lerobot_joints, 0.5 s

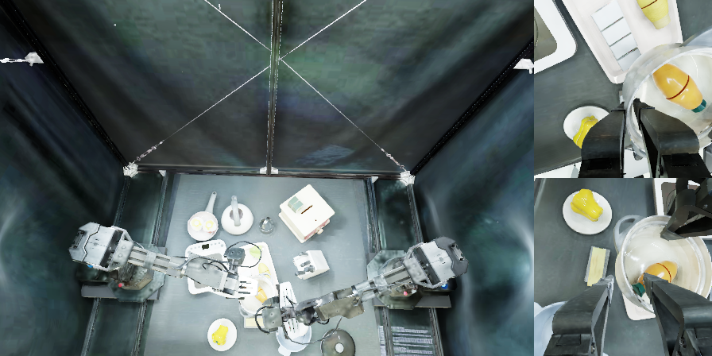R joints 22 3 22 -34 29 31, -125 -1 169, 2 68 -73, 96 20 21, 27. L joints -11 2 19 2 57 -99, -76 82 140, -1 -21 -98, -7 -97 21, 4. Camera -196 14 1241, 44 0 -90, 2 -100 2
{"right_j1.pos": 21.5, "right_j2.pos": 2.6, "right_j3.pos": 21.6, "right_j4.pos": -34.4, "right_j5.pos": 29.1, "right_j6.pos": 31.1, "right_grip.pos": 44, "left_j1.pos": -11.2, "left_j2.pos": 2.2, "left_j3.pos": 18.7, "left_j4.pos": 2.4, "left_j5.pos": 56.5, "left_j6.pos": -98.9, "left_grip.pos": 7}

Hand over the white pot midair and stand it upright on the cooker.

{"right_j1.pos": 21.1, "right_j2.pos": -11.6, "right_j3.pos": 36.0, "right_j4.pos": -18.5, "right_j5.pos": 26.6, "right_j6.pos": 12.3, "right_grip.pos": 50, "left_j1.pos": -11.2, "left_j2.pos": 2.2, "left_j3.pos": 18.7, "left_j4.pos": 2.4, "left_j5.pos": 56.5, "left_j6.pos": -98.9, "left_grip.pos": 0}
